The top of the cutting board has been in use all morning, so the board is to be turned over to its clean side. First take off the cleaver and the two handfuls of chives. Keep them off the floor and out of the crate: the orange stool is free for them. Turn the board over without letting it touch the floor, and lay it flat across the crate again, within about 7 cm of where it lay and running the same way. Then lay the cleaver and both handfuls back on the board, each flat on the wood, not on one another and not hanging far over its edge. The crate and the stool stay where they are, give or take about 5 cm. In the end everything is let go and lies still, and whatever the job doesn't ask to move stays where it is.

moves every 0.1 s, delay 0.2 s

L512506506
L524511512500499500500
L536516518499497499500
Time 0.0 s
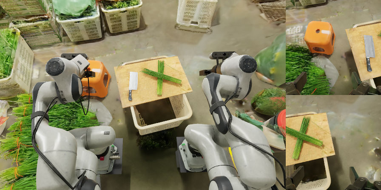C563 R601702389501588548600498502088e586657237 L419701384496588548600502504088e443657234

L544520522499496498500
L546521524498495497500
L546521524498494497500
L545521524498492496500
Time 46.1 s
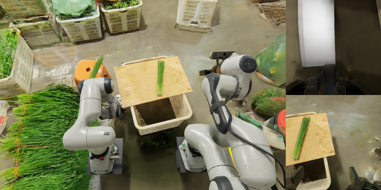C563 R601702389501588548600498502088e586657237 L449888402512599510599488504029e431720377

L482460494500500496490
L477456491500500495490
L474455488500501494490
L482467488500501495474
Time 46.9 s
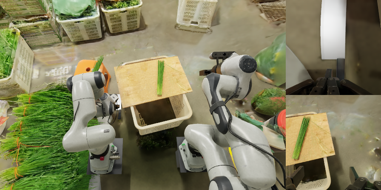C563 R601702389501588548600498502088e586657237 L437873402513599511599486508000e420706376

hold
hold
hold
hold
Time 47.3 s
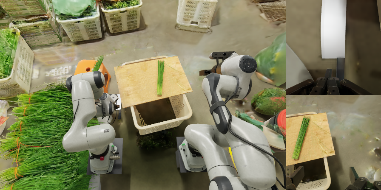C563 R601702389501588548600498502088e586657237 L437873402513599511599486508000e420706376

hold
L505506500500500500540
L509511500500501501540
L513517500500501501540
L516523501501501502540
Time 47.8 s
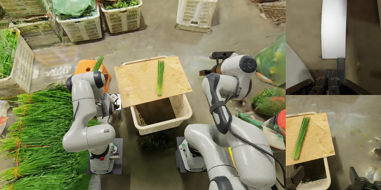C563 R601702389501588548600498502088e586657237 L438873402512599511599487508015e422706376

L516529502501501503529
L515533503502501503516
L510528503502501502500
L508527504503501502500
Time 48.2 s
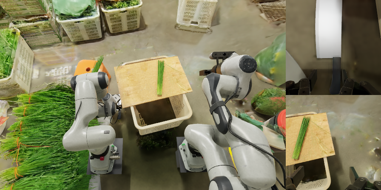C563 R601702389501588548600498502088e586657237 L442877401510599510599489507056e427709377

L504525505503500502500
L502522505503500502500
L502521504
L503520504
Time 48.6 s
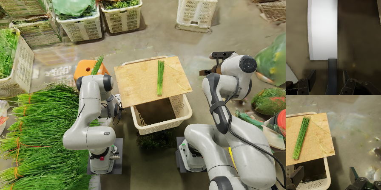C563 R601702389501588548600498502088e586657237 L445882402508599510599491505056e432714377

L503519504
L502517503
L501517503
L501518502
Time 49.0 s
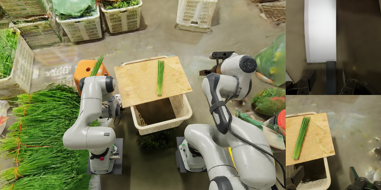C563 R601702389501588548600498502088e586657237 L446884402508599511600492505056e434717377

L501517502
L501515501
L501513500
L501511500
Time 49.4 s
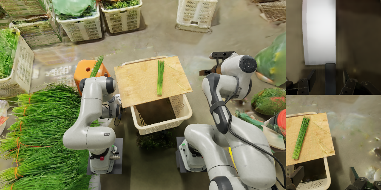C563 R601702389501588548600498502088e586657237 L446887403508599511600492505056e435719377

L500509500
L500508500
L500506500
L500504501
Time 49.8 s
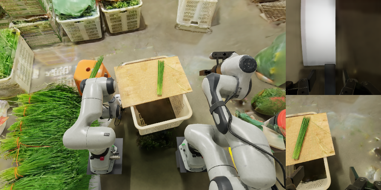C563 R601702389501588548600498502088e586657237 L446888403508599511600492505056e435721377

hold
hold
L500497501
L500497500
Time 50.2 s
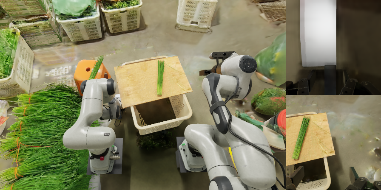C563 R601702389501588548600498502088e586657237 L446890403507599512600492505056e435723377

L500497499
L500497499
L500497499
L500497499
L500497499
L500497500499500500490
L500497501499500500490
L500498501499500500491
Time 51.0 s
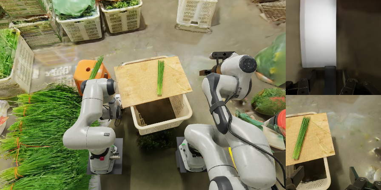C563 R601702389501588548600498502088e586657237 L446890403507599513600492505055e435723377

hold
L500499499499500500460
L500499498499500500460
L500500498499500500460
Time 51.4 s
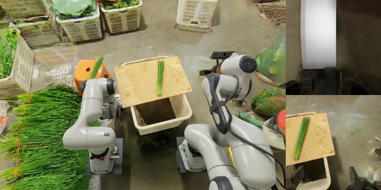C563 R601702389501588548600498502088e586657237 L446889404507599513600492505044e435722377

L500500498499500500471
L500500498499500500471
L500500498499500500471
L500499498
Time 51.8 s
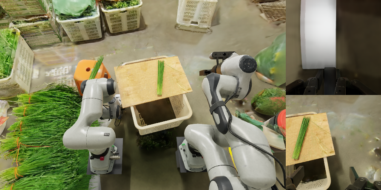C563 R601702389501588548600498502088e586657237 L446889404507599513600492505029e435722377

hold
hold
hold
hold
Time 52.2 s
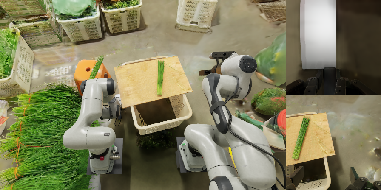C563 R601702389501588548600498502088e586657237 L446889404507599512600492505029e435722377

hold
hold
hold
hold
hold
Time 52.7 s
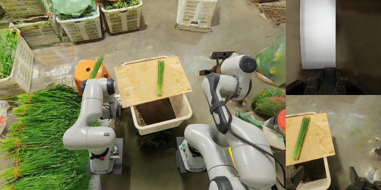C563 R601702389501588548600498502088e586657237 L446889403507599512600492505029e435722377

hold
L500499501
L499498501
L499496501
L499494501
L499491501
L498490502
L498489502
L498489502
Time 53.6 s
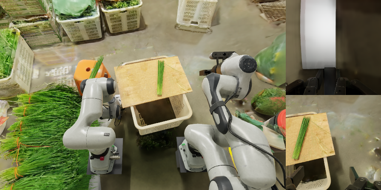C563 R601702389501588548600498502088e586657237 L446888403507599512600492506029e435720377

L499492502
L499494502
L500497502
L500498502
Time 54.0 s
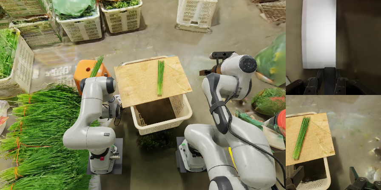C563 R601702389501588548600498502088e586657237 L445885403507599512600492506029e435718377

L500499502
L500499503
L500499503
L500499503
L500499502
L500499502
L500499502
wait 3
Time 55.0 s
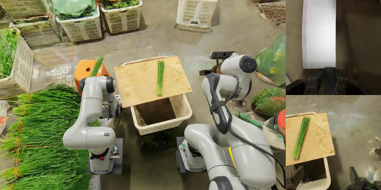C563 R601702389501588548600498502088e586657237 L445885403507599512600492506029e435718377

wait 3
L502501499
L502501499
L501499499
L500497499
L498493499500502500490
L497490499500503500490
L496487500500504500490
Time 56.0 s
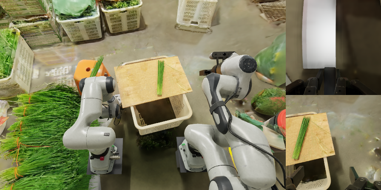C563 R601702389501588548600498502088e586657237 L445884404507599512600492506029e434717377

L495485500500504500490
L496486501500504499490
L496488500499503499490
L498492500
